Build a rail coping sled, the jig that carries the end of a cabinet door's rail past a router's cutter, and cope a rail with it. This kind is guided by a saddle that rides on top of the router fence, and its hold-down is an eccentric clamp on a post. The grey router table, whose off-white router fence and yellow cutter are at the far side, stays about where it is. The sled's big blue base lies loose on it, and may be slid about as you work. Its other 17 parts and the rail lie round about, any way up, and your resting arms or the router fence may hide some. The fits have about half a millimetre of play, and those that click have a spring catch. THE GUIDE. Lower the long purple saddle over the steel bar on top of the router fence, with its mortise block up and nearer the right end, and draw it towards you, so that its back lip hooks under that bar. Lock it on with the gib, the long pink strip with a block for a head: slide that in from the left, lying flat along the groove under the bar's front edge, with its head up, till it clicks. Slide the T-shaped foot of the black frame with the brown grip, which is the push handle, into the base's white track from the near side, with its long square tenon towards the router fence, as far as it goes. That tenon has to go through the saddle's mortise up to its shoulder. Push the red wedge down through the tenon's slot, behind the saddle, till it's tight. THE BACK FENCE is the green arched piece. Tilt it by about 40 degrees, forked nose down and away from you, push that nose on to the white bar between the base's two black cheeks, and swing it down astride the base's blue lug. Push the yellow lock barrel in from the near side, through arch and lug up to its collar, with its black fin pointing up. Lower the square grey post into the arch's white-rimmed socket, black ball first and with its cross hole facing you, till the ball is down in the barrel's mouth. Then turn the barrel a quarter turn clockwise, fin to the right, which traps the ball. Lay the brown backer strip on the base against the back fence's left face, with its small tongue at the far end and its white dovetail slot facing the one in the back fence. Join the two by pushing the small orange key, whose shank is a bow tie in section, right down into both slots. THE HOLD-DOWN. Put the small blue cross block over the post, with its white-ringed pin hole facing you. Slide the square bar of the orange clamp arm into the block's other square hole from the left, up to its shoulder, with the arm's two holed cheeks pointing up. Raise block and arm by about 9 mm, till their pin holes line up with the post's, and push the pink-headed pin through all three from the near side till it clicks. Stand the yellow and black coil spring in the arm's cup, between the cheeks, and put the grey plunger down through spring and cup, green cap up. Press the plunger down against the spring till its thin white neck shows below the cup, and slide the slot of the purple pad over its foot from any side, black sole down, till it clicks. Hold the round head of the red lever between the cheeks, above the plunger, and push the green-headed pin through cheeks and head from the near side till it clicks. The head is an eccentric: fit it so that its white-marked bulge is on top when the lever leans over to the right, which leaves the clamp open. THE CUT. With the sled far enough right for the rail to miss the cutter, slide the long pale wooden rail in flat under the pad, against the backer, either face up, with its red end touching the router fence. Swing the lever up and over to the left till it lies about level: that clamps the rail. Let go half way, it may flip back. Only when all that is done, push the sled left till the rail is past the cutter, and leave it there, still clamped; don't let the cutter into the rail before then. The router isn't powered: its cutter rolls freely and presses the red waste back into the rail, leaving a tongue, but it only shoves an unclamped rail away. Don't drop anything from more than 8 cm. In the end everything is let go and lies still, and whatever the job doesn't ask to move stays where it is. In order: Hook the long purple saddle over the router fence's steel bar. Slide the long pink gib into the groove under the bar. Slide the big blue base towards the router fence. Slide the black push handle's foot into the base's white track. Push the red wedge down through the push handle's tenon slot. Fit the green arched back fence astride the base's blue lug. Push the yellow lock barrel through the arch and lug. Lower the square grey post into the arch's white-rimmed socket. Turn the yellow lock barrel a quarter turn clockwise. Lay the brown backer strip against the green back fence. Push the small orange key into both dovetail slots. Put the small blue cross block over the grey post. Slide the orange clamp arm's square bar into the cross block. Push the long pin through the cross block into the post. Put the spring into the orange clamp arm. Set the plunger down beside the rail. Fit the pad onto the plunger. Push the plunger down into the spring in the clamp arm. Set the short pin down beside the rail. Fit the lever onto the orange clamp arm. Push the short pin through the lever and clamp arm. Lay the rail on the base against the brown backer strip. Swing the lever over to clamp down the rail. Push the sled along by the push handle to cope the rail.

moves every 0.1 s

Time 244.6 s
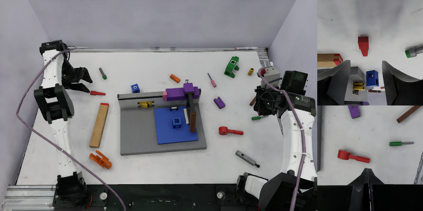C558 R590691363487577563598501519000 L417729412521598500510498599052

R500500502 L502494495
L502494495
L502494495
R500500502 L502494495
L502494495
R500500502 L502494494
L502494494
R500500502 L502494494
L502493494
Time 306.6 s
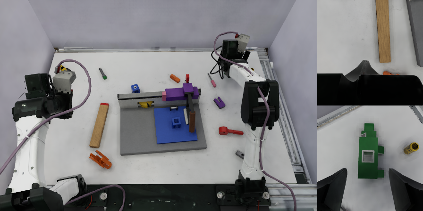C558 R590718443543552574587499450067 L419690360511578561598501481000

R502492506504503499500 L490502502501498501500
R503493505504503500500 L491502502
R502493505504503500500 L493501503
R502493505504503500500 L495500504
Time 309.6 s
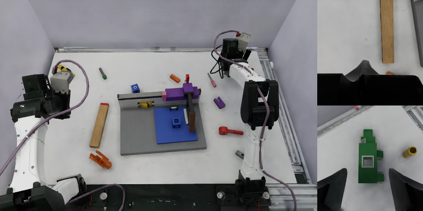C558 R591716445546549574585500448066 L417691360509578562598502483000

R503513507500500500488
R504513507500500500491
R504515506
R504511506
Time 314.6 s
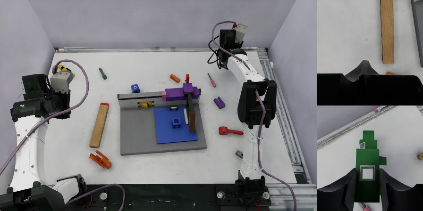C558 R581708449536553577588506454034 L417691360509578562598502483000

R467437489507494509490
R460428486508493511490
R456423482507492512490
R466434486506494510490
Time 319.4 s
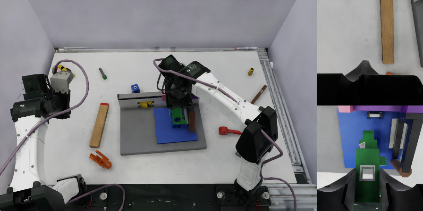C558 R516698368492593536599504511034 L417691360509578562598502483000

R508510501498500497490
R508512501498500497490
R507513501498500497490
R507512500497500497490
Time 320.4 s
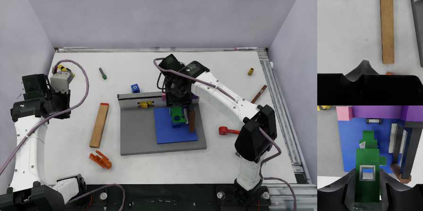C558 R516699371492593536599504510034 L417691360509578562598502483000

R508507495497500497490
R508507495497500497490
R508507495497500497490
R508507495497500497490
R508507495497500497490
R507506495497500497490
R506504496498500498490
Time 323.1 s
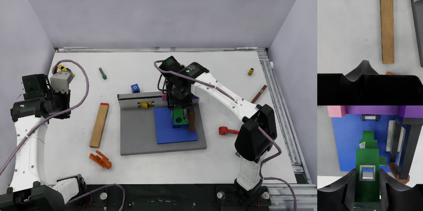C558 R518702369495594534599502510034 L417691360509578562598502483000

hold
hold
hold
R500498499
R500498500
R500498500
R500498500
R500498500
R500498500
R500497500
R500497500
R500497500
R500497500
R500497500
R500497500
R500498500
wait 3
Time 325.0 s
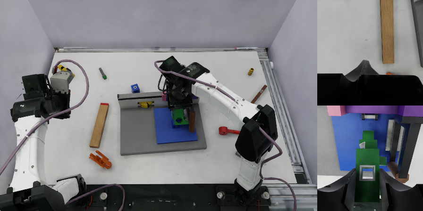C558 R518701369494594534599502510034 L417691360509578562598502483000

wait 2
R500501502
R500503504
R500504506500500499490
R499506507
R499506509
R499508510
R499508510
R498509511501500499490
R497509510
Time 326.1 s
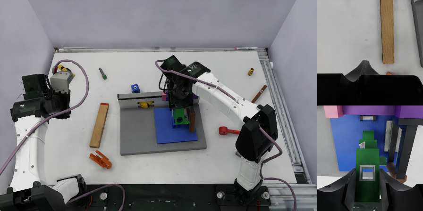C558 R519701370495594534599502510034 L417691360509578562598502483000

R496509509
R497509509
R497509508
R497509508
R497509508
R497509508
R497509508
R497509508
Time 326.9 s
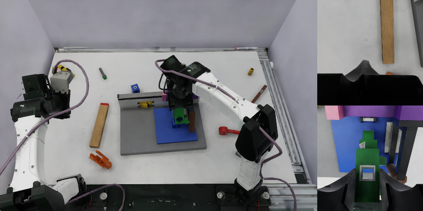C558 R518702370495594535599502510034 L417691360509578562598502483000

R497509507
R498507506
R499502504
R499499502
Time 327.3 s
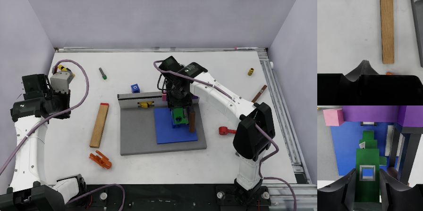C558 R518704372496594534599501510034 L417691360509578562598502483000

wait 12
R499499502
R499500503
R499501504
R499501504
R500501504
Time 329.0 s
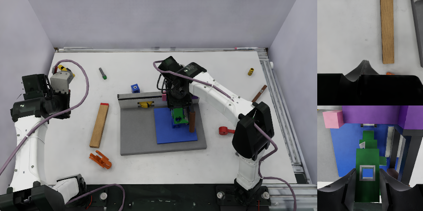C558 R518705372496594534599501510034 L417691360509578562598502483000

R500501505
R500500505
R500501504
R500500503
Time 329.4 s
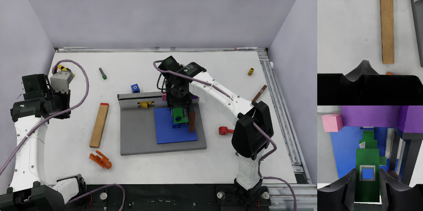C558 R518705373496594534599501510034 L417691360509578562598502483000

R499499502
R500498502
R500498501
R500498501
R500498501
R500498501
R500498501
R500498501
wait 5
R499500500
hold
R500500501
hold
hold
hold
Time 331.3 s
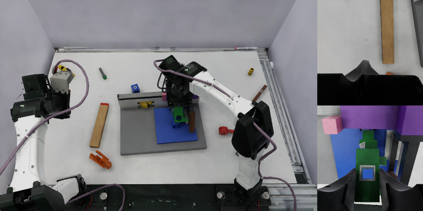C558 R518705374496594535599501510034 L417691360509578562598502483000

hold
hold
hold
hold
hold
R499500499
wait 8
R499501500
R499502501
R499503502
R499503503
R499505505
R499506506
R500507507
R500508509
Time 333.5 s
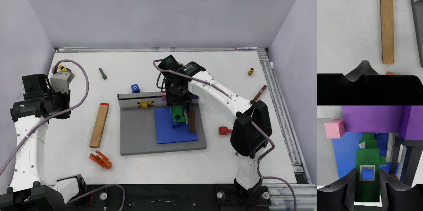C558 R517706375495594535599501510034 L417691360509578562598502483000

R501506508
R501507510
R500508512
R500509512
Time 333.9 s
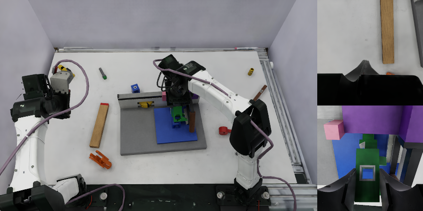C558 R517707375495594533599501511034 L417691360509578562598502483000

R500500500500500500490
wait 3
R501499499
R501498497
R501496495
R501495493501501500490
R502493492
R504492491502502499490
R504492491502502499490
R504492491502502499490
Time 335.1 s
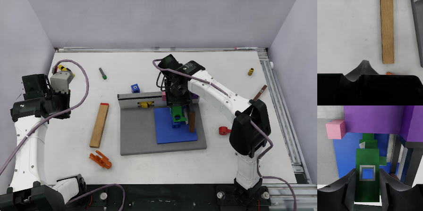C558 R517706375495594534599502512034 L417691360509578562598502483000

R506494492
R507496494
R507497495
R507497496
R507498496
R507498496
R507498496
R507498496
R507498496
R506498496
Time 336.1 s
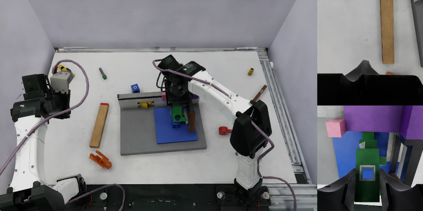C558 R517706374495594534599501511034 L417691360509578562598502483000

R505498497
R502498498
R502500498
R501501498
R501501498
R501501498
R501501498
R501501498
R501501498
R501501498
R501501498
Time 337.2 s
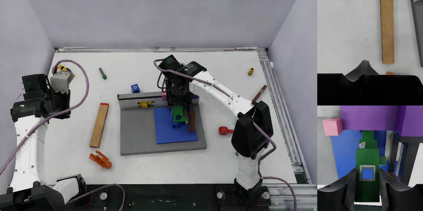C558 R518705374496593535600501510034 L417691360509578562598502483000

R501500498
hold
hold
hold
R500500499
R499500499
hold
R498501499
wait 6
R500502501
R500502502
R500503503
R500504504
R500505506
R499506507
R499508509
R498510511
R498511512
R497512513
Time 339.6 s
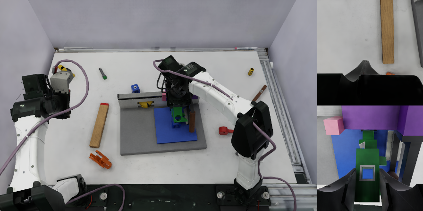C558 R517706374496593535600501510034 L417691360509578562598502483000

R497514515
R497513515
R498513517
R498513518
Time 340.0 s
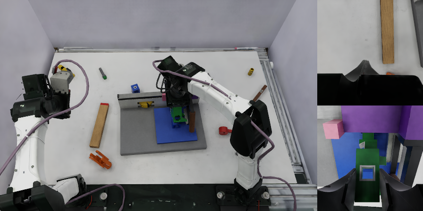C558 R517707375496594535600500510034 L417691360509578562598502483000

R498513518
R500500500
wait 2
R502501502
R502499500
R502498499
R501496497
R503494496499501500490
R503493494
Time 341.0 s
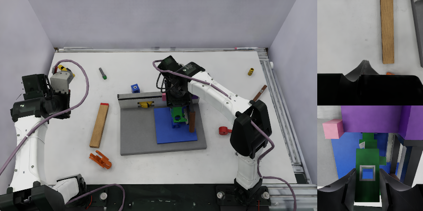C558 R517707374496594535600500510034 L417691360509578562598502483000

R503491493
R502491495
R501492496
R500494498
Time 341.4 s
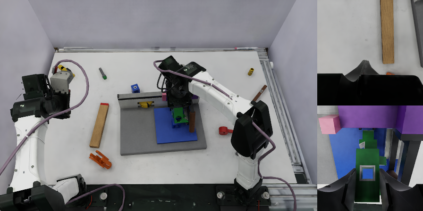C558 R518706373497594534600500509034 L417691360509578562598502483000

R499495500
R499496501
R499497501
R499497502
R499497502
R499497502
R499497502
R499497502
R499497502
R499497502
R499497502
R499497501
R498498501
hold
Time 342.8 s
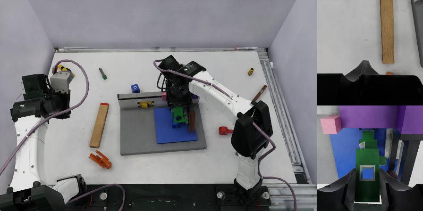C558 R518705374497594534600500509034 L417691360509578562598502483000

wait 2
R499500501
R500500502
R500501502
R500501502
R499501502
R499501501
R499502501
R499503501
R499503500
R499503500
R499503501
R499503501
R499503501
R499503500
R499503500
R499503501
R499503501
R499503501
R499503500
R499503500
R499503501
R499503500
R499503500
R499503500
R499503500
R499503501
R499503501
R499503501
R499503500
R499503500
R499503500
R500503501
R500503501
R500503501
R500503501
R500503501
R500503501
R500503501
R500503501
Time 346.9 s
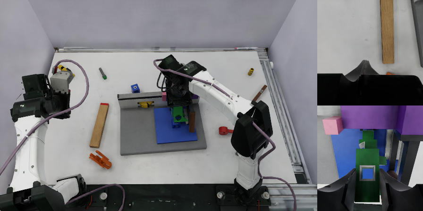C558 R518705374496594534600501509034 L417691360509578562598502483000

R500502501
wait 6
R500501501
hold
hold
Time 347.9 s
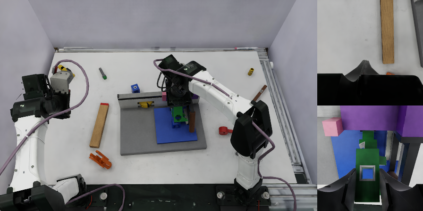C558 R518705374496594534600501509034 L417691360509578562598502483000

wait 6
R500502501
R500503502
R500503503
R500504504
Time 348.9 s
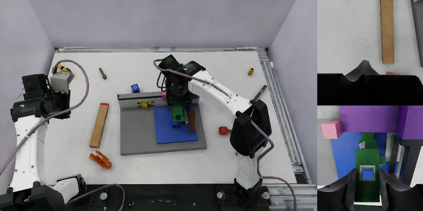C558 R518706375496594534600501509034 L417691360509578562598502483000

R500503505
R500503506
R500504507
R500504507
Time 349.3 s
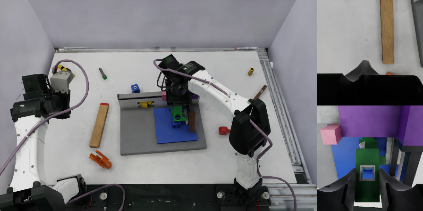C558 R518708376496594534600501509034 L417691360509578562598502483000

R500504507
R500505507
R500503506
R501503506
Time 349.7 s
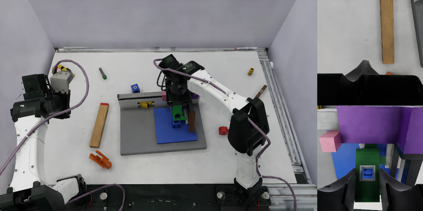C558 R517709378496594534600501509034 L417691360509578562598502483000

R500505508
R500505509
R500500500
R500500500500500500490
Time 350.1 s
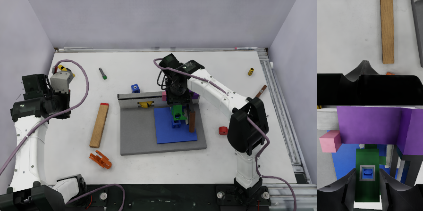C558 R518709378495594533599501510034 L417691360509578562598502483000

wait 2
R500501499503500500490
R499502498506501499490
R499504496510501499490
R500505495513501500490
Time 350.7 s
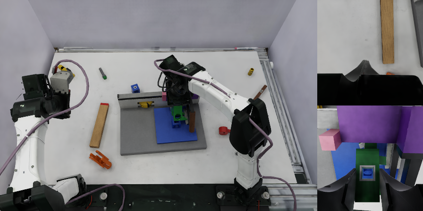C558 R518709377495593537599501511034 L417691360509578562598502483000

R501504496513501499490
R501505496513502500490
R501505496513503500490
R501505497512503500490
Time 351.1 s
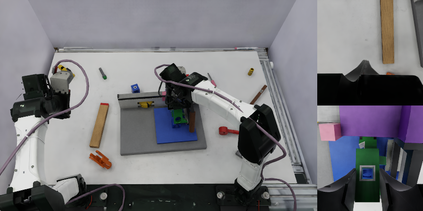C558 R518710375494588547599501512034 L417691360509578562598502483000

R501505497513503500490
R501506497513503501490
R501505497512503501490
R501506497513503501490
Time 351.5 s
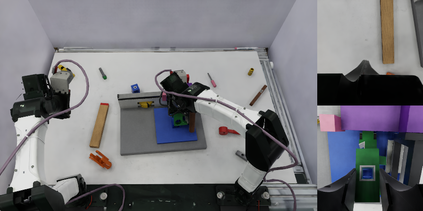C558 R518711374493583555599500512034 L417691360509578562598502483000

R501506497513503501490
R501506498512503501490
R501506498513503501490
R501507497513503502490
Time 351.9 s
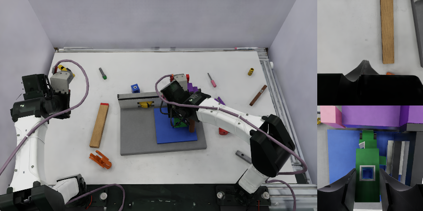C558 R518712372493577564599499513034 L417691360509578562598502483000

R502507498512504502490
R501507498513503502490
R501507498513503502490
R501507498512503502490
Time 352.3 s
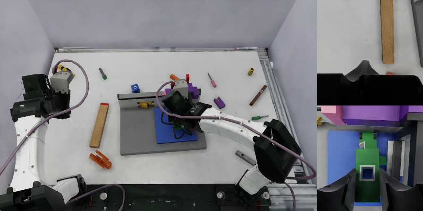C558 R518714370492569572599499512034 L417691360509578562598502483000

R501507498512503502490
R500507497513502502490
R500507497512502502490
R500507498512502503490
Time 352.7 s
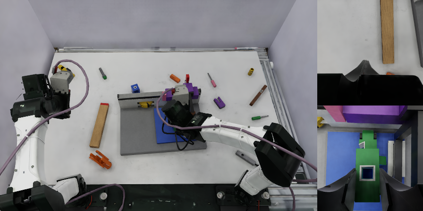C558 R518715369492561579599498511034 L417691360509578562598502483000

R500508497512501502490
R500500500500500500490
R500500500500500500490
hold
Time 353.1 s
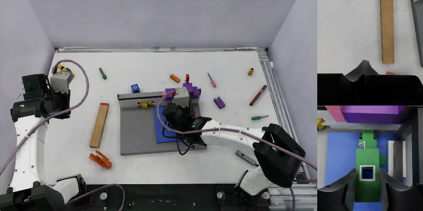C558 R518716369492558581599499511034 L417691360509578562598502483000

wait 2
R499502499503501500490
R499503499506502501490
R499506498509502501490
R501508498513503502490
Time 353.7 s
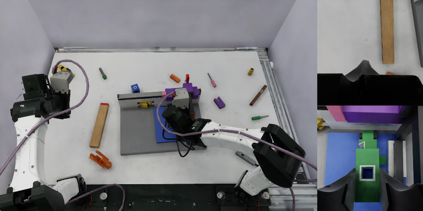C558 R518717369492554584600499510034 L417691360509578562598502483000

R502507499512502502490
R502507498512501502490
R501508498512501501490
R500500500500500500490
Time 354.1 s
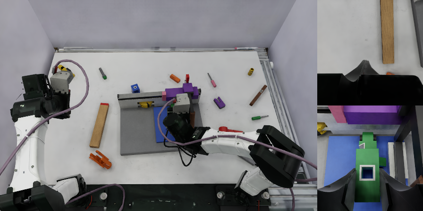C558 R518717369492544589600500509034 L417691360509578562598502483000

R500500500500500500490
hold
R498502498
R498502498
R498502498499499501516 L497503508500496500500
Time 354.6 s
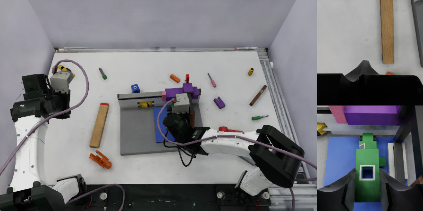C558 R518717369492545589600499509034 L417691360509578562598502483000

R498502498499499501516 L495507517500493501500
R498502498499499501516 L490512530500488502540
R499501498 L486515541500483504540
L487512538501484504540
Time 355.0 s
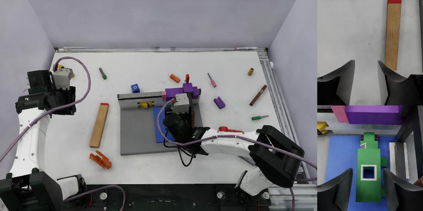C558 R517717368491545589600500510049 L415696366503581559600503491039

R500496495 L485509541504482504517
R501491492 L483504544506481505513
R501487489 L483503548508480505506
R502480487 L483505551508479505500
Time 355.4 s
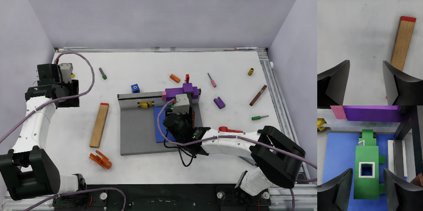C558 R518717367492547588599498510049 L411702377492581558600506506054

R501474485 L482506551508478505500
R501472486502502502500 L482503550509479506500
R501468490502504504500 L481503551510479506500
R501466494501505505500 L482503551511478506500
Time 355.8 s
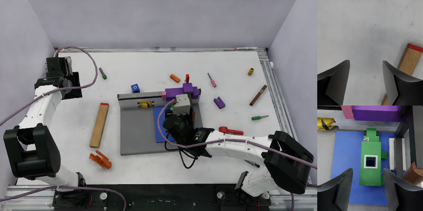C558 R517711363489547588599500512049 L407707389478579557597510523054

R502466497501505506500 L482503548511479505500
R504459501501506508500 L483503548512479505500
R507455504500507510500 L483503547512479505500
R508452507500507511500 L484502545512480506500
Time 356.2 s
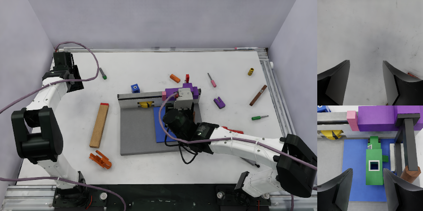C558 R516700364489545588599508509049 L403712401466575556591511540054

R514451509499506511500 L485502544512481505500
R519455509498505509500 L485502541512482505500
R521457508497504508500 L485501539512482505500
R525459507496502506500 L486500537512483505500
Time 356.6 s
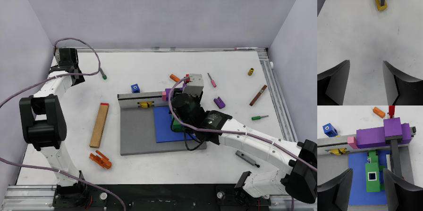C558 R520686369490544589599517502049 L399716412456570556584511553054

R529463506496501505500 L488500536511483505500
R533466504496500503500 L489500534511484505500
R537471502496499500500 L489500532511485505500
R539476500495497497500 L489501528510486505500
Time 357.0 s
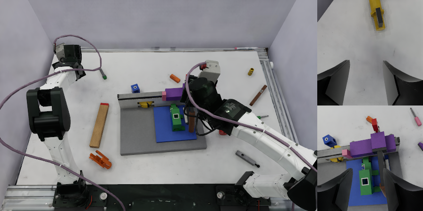C558 R529677372491546588598522498049 L397718420448566554578510562054

R541480499495496496500 L490500526510486505500
R543487496494495494500 L491499525510487505500
R543492493493494493500 L492498524510488504500
R542494492493493493500 L492498522509489504500
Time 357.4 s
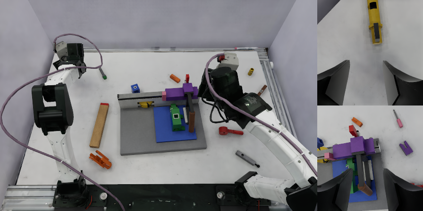C558 R546673374495552585598517496049 L394721427441561553570507571054

R541499490493491492500 L493498521508490504500
R540502489493490492500 L493498519508490504500
R535503488493490493500 L494498517507491504500
R534507487492489493500 L494501513506493504500
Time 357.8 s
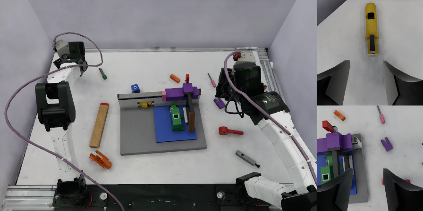C558 R560674373496559581599510497049 L392723432437558552566505575054

R533512486492488493500 L494503510505494503500
R527510487493489494500 L495502508504495503500
R526512485493489495500 L495502507504496503500
R526517483492488495500 L495500507504496503500
